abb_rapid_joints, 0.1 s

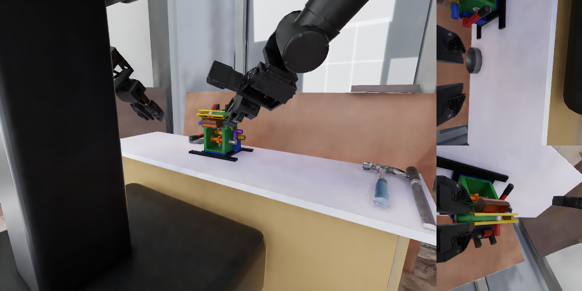R joints -32 -61 106 -107 27 6 -35, 233 -84 151, 53 77 -36, 55 1 83, 15. L joints -7 58 -97 -116 -132 29 -72, 174 194 127, 71 4 -71, -6 100 -1, 31. Camera -368 -459 231, 80 55 -25, 57 -82 0
T_ROB_R: MoveAbsJ [-31.6,-61.5,106.3,-106.9,26.9,6.2,-34.8], vmax, fine, tool0;
T_ROB_R: g_MoveTo 15.2;
T_ROB_L: MoveAbsJ [-6.7,58.0,-96.6,-115.6,-132.2,29.0,-72.1], vmax, fine, tool0;
T_ROB_L: g_MoveTo 31.1;

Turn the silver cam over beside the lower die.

T_ROB_R: MoveAbsJ [-30.2,-63.1,107.3,-111.9,28.5,9.7,-34.5], vmax, fine, tool0;
T_ROB_R: g_MoveTo 9.3;
T_ROB_L: g_MoveTo 31.7;
